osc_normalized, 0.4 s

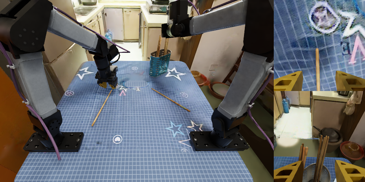R 495 -179 280, 96 -6 -28, -3 -99 11, 35. L 296 148 49, 12 -6 -99, -22 -97 4, 37. Camera -237 4 478, 76 -1 -66, -1 -100 0

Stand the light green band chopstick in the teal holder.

[-0.209, 0.112, -0.250, -0.128, 0.379, 0.208, 0.24, 0.000, 0.000, 0.000, 0.000, 0.000, 0.000, 0.22]
